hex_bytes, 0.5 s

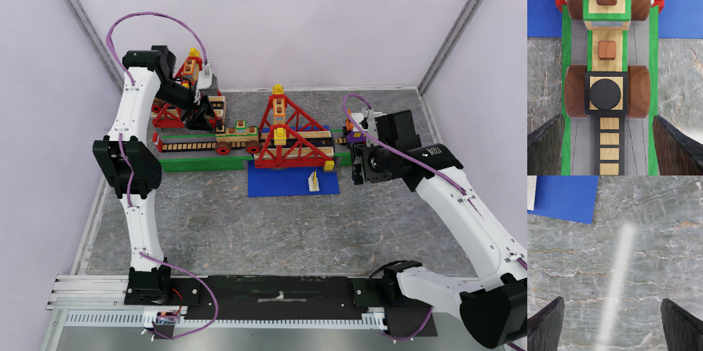R 244 668 377, -10 82 56, 99 0 17, 60. L -172 651 552, 77 64 2, 2 0 -100, 53. Camera 850, -3 87 49, 100 3 0

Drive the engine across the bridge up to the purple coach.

8008008008008008004CD8007FD8048008008005E7
